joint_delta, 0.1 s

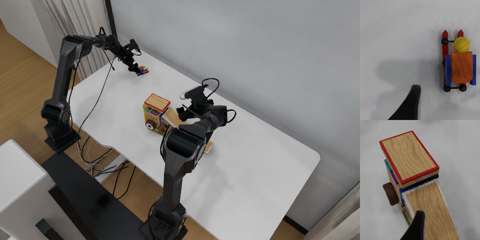R joints 8 99 -63 68 52 -107, 359 -71 268, 22 78 -58, 96 -28 0, 77. L joints 21 135 -94 -35 34 68, 517 426 73, 46 -18 -87, -36 -93 0, 84. Camera -242 -561 1182, 46 40 -79, 66 -75 0

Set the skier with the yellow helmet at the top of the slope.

R500500500500500500501 L497511488496491493501
